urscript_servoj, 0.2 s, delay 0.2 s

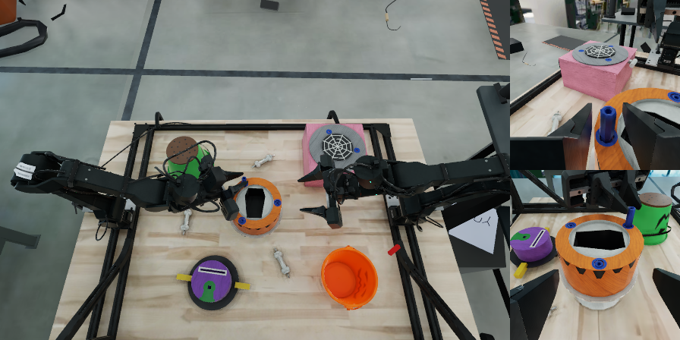R joints -1 58 36 -4 -1 0, 6 -113 226, 2 90 -43, 100 -2 0, 79. L joints -2 79 37 23 -29 -9, 64 53 206, 44 -85 -28, -89 -46 -1, 25. Camera -254 5 919, 44 1 -90, -1 -100 -2
servoj([-0.0115, 1.0146, 0.6354, -0.0704, -0.0110, 0.0035]) # right
rq_move(3) # right
servoj([-0.0377, 1.3847, 0.6534, 0.4058, -0.5066, -0.1602]) # left
rq_move(174) # left

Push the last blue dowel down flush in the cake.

rq_move(1) # right
servoj([-0.0014, 1.3790, 0.9596, -0.1791, -0.4114, -0.2680]) # left
rq_move(172) # left
